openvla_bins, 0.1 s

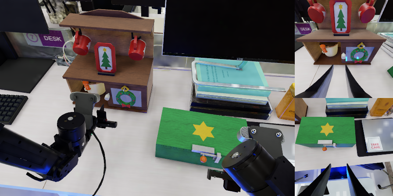R 208 163 448, 11 11 99, 98 14 -13, 35. L -164 29 671, 16 -56 82, 99 12 -11, 31. Camera 607, 0 -69 -72

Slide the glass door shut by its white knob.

128 128 128 128 128 128 105 122 130 120 128 128 128 94
